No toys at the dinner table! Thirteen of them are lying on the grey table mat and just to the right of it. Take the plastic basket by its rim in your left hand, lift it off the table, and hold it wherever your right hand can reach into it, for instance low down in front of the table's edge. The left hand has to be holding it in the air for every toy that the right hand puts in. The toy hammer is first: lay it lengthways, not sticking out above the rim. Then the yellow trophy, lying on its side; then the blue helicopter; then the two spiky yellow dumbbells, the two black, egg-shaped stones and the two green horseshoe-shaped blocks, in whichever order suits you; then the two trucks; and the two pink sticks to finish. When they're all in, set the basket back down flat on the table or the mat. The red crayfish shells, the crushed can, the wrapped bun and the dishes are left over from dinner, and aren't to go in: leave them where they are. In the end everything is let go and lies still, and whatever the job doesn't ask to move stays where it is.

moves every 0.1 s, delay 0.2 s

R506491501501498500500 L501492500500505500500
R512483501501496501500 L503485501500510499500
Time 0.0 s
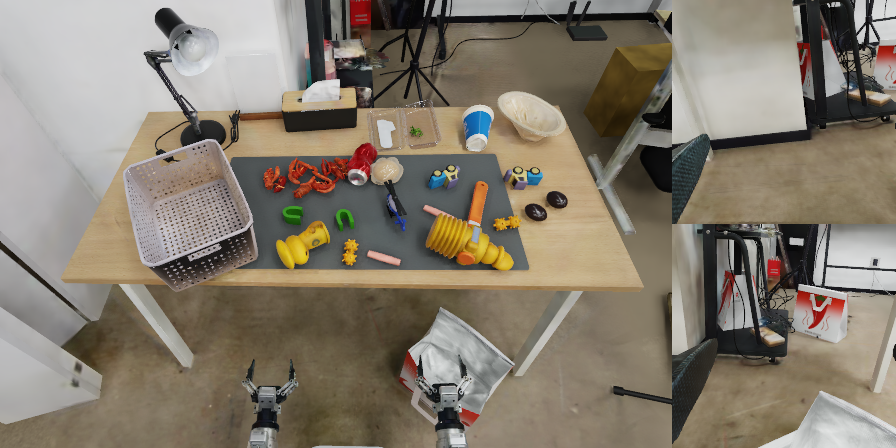C551 R556777356500499600600495500100e555780191 L440782358500502600600508500099e439779191

R519470502502494500500e551494504 L501474501501514500500e439491506
R522464502503493501500e563490505 L503469501502517500500e430488510
R523461502503492500500 L505465501502519501500
R524462502502492500500 L504465501500518500500
R525459502502494501500 L504459502501518500500
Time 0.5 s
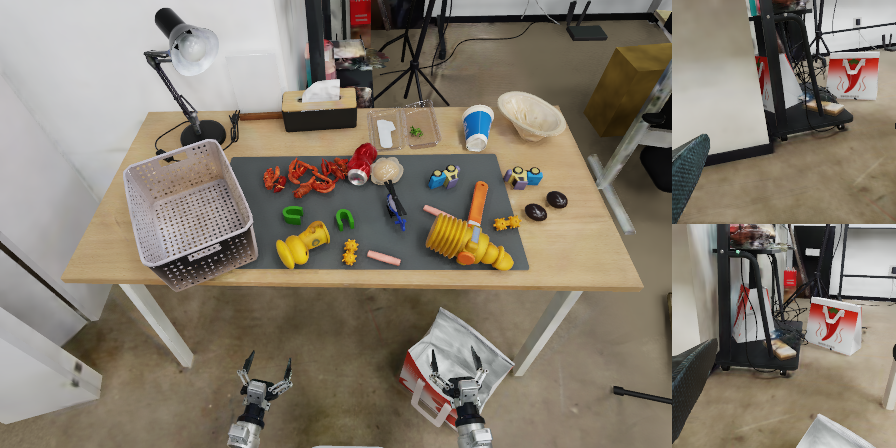C551 R564765357490496599600498509100e573778193 L442772358524501597597505476099e417776194

R524457502502494501500 L505456502501518501500
R521456502503494502500 L505452502500517501500
R522457502503496502500 L506448502500517501500
R521458502501497503500 L508445502500514502500
R520457502501497503500 L508445503500511503500
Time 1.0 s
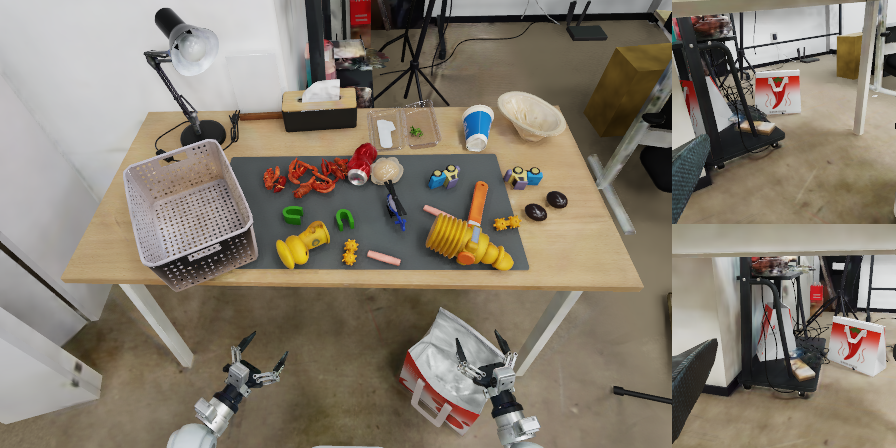C551 R575745358478492597598503522100e587776199 L447750358555502583583503445099e395772207

R517455502502497503500 L511443501500509503500
R516456502501499504500 L511443501500506503500e460468539
R514454501500500505500e528492519 L512443501500503504500e460459535
R511453500500501505500e532485517 L514446499499501506500
R507454504498502504500 L514445499500498506500
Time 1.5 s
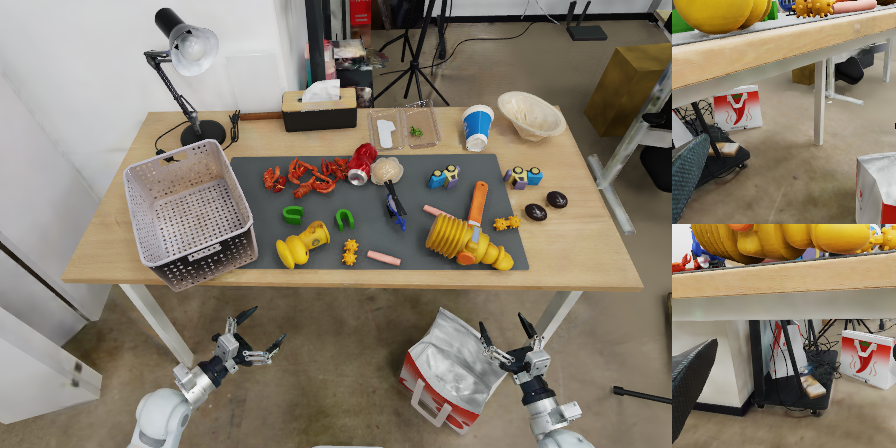C551 R584723359475490596596512526100e598776209 L453721359569506572572503431099e375762228

R504454507497503505500 L514444499500495505500e468436528
R501454514495505503500e549464536 L514444501499493506500e470417522
R499459520491506502500e560440536 L513447503498491507500
R496471521490504500500 L506454508498489506500
R498479520492504499500 L500461512498488504500
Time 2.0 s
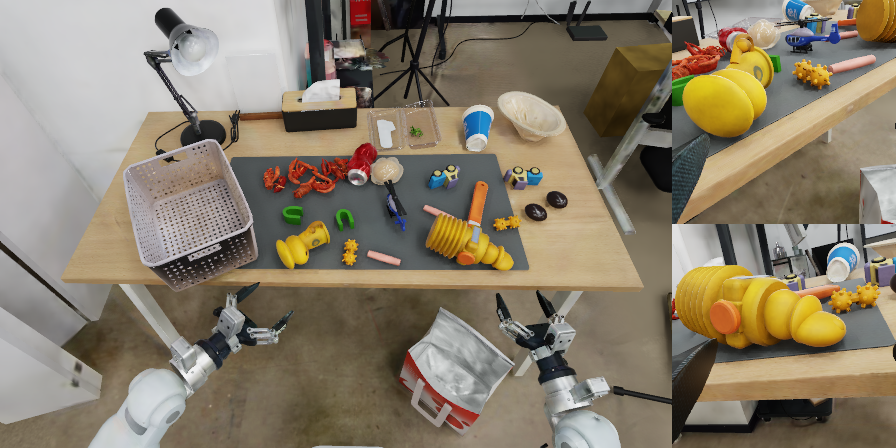C551 R587701364482496598595524518100e617764224 L460694359562515577577506437099e360731244

R499485519492504500500e528442520 L499466512498489503500
R496488520491504500500e524437520 L496468516498487503500
R498490523490505499500 L492469522497484502500
R499493515494502499500 L494480515498489502500
R499493515494502500500 L492483516498489501500
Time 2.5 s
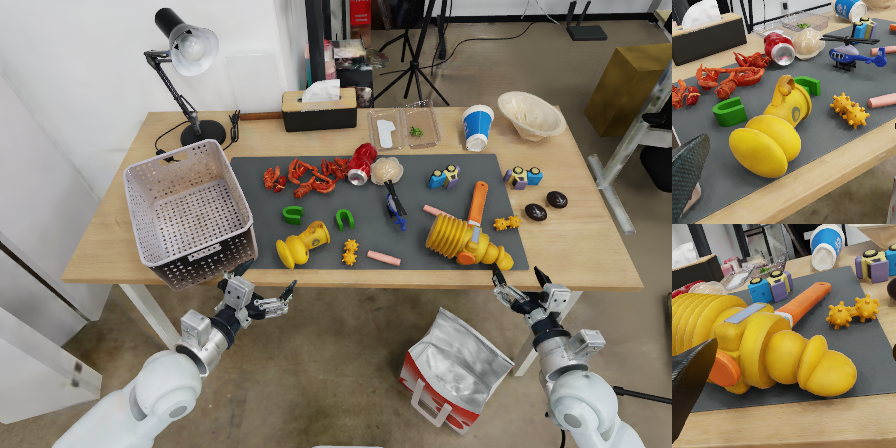C551 R585692375490513599596527506100e635734239 L460676366542524587589508455099e360694250

R497495521490504501500 L488483522497484500500
R495492525490505500500 L485483527497482500500e531439499
R497493526489505500500 L484487528497482500500e534444500
R497496527488505500500 L479491529497481499500
R498496528489505500500 L481494529497481498500
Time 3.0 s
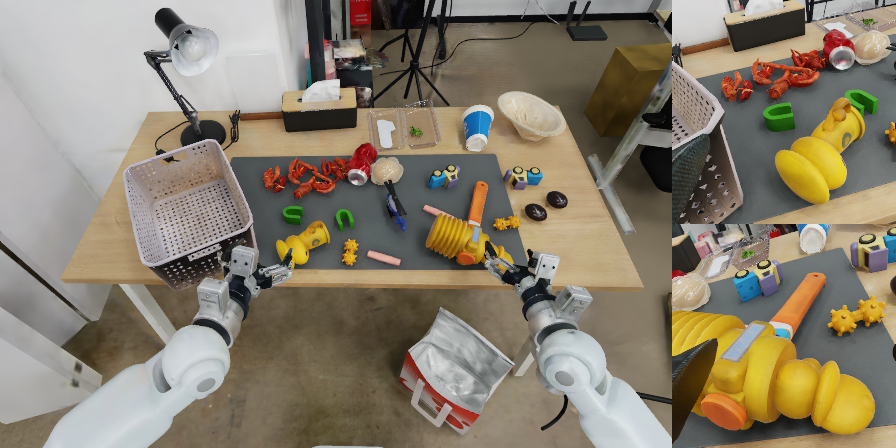C551 R583689383495527596596527497100e638710249 L456669375521529593597507476099e370669252

R497499527489505501500 L480498530496481498500
R498499527488505501500 L480499530497482498500
R498498527488505501500 L479500530497482498500e523486535
R498498526489505502500 L480501528497483498500e519494539
R500499517494503501500 L491500518499491498500
